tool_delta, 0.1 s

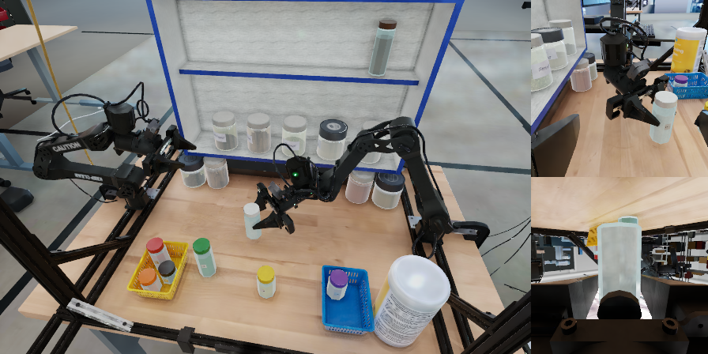R -51 633 542, -86 22 -46, 47 0 -88, 48. L -227 483 648, 97 18 -17, -17 -1 -99, 79. Camera 740, -1 66 75, 100 2 0

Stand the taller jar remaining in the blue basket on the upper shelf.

R468493469517499504480 L500500500500500500501
